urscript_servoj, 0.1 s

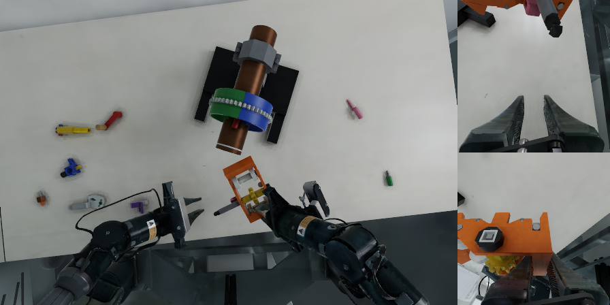R joints 37 75 -36 35 41 74, 163 -88 140, 8 49 -87, -86 -41 -31, 18. L joints -27 88 -19 85 -34 -40, 174 80 75, 14 -68 -72, -98 -19 -1, 28. Camera 296 -17 696, 2 1 -100, -5 -100 -1
servoj([0.6427, 1.3074, -0.6280, 0.6046, 0.7147, 1.2893]) # right
rq_move(209) # right
servoj([-0.4739, 1.5388, -0.3370, 1.4845, -0.6000, -0.6928]) # left
rq_move(184) # left

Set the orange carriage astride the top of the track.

servoj([0.6075, 1.1693, -0.5766, 0.5184, 0.7118, 1.1055]) # right
rq_move(255) # right
rq_move(182) # left
